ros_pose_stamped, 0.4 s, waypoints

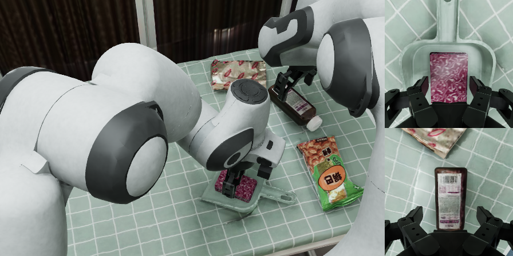R 596 -353 77, 0 0 -100, 45 -89 0, 85. L 387 -151 30, 0 0 -100, -83 55 0, 64. Camera -145 49 1019, 58 -10 -81, -18 -98 0
right_pose: {position: {x: 0.5958, y: -0.3535, z: 0.0769}, orientation: {x: -0.973, y: -0.232, z: 0.001, w: 0.001}}
right_gripper: {position: 0.0849}
left_pose: {position: {x: 0.3868, y: -0.1510, z: 0.0305}, orientation: {x: 0.473, y: -0.881, z: -0.002, w: 0.000}}
left_gripper: {position: 0.0645}

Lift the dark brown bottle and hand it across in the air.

right_pose: {position: {x: 0.5935, y: -0.3568, z: 0.0255}, orientation: {x: -0.972, y: -0.237, z: 0.000, w: 0.001}}
right_gripper: {position: 0.0850}
left_pose: {position: {x: 0.3863, y: -0.1502, z: 0.0560}, orientation: {x: 0.481, y: -0.877, z: -0.001, w: 0.001}}
left_gripper: {position: 0.0746}
